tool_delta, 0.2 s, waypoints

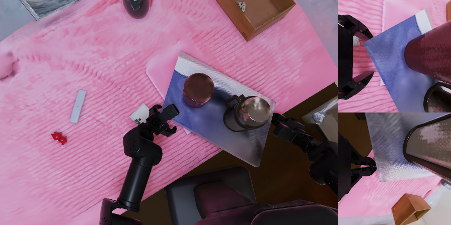R 460 1151 123, -27 79 55, 42 -42 80, 0. L 0 1179 122, 37 88 29, 57 3 -82, 94. Camera 1183, 0 99 12, 100 0 0

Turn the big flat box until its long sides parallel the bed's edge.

R520532517500505499500 L508539500501504493500
